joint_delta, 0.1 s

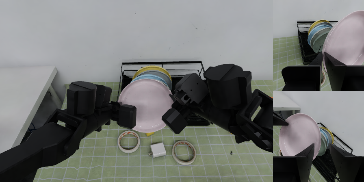R joints 42 73 46 -1 14 -16, 323 -65 302, 80 39 -45, 56 -75 35, 33. L joints -26 76 39 5 4 -9, 345 113 233, 73 -44 -53, -42 -89 17, 3. Camera 9 50 672, 66 0 -75, -5 -100 -5

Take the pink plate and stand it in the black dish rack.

R506515498516513507499 L500500500500500499497
